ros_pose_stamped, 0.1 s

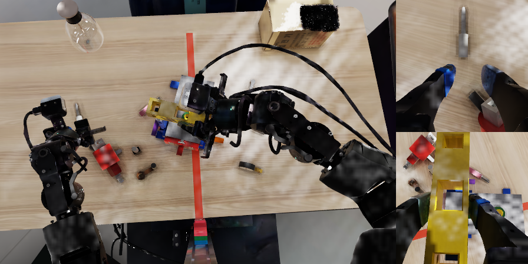R 316 19 194, 21 73 -65, 96 -28 0, 34. L 334 295 62, 50 15 -85, 24 -97 -3, 30. Camera 154 1 750, 22 -2 -98, -5 -100 1
right_pose: {position: {x: 0.3156, y: 0.0193, z: 0.1939}, orientation: {x: -0.727, y: -0.544, z: -0.334, w: 0.253}}
right_gripper: {position: 0.0340}
left_pose: {position: {x: 0.3336, y: 0.2947, z: 0.0617}, orientation: {x: -0.956, y: -0.111, z: -0.267, w: 0.048}}
left_gripper: {position: 0.0298}

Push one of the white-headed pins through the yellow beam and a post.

right_pose: {position: {x: 0.3141, y: 0.0192, z: 0.1921}, orientation: {x: -0.728, y: -0.543, z: -0.333, w: 0.251}}
right_gripper: {position: 0.0000}
left_pose: {position: {x: 0.3379, y: 0.3011, z: 0.0579}, orientation: {x: -0.957, y: -0.126, z: -0.257, w: 0.044}}
left_gripper: {position: 0.0294}
